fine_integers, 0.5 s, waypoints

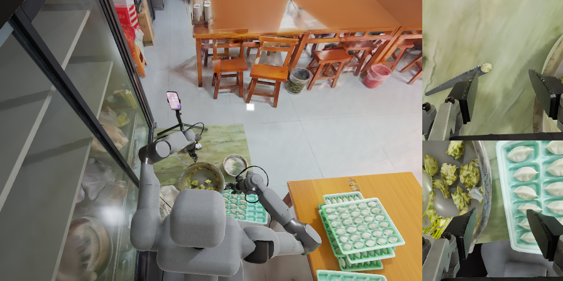R 363 -133 159, 9 40 -91, -23 -88 -41, 55. L 603 129 118, -1 -4 -100, -78 -62 3, 53. Camera -116 -40 1495, 54 3 -84, 7 -100 1
36326,-13299,15928,-27003,3419,-530,5513,60318,12864,11839,27990,-13471,136,5268

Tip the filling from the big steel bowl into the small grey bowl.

37017,-11836,15598,-26870,4109,762,5372,58093,12851,14265,26393,-14347,-1406,5390
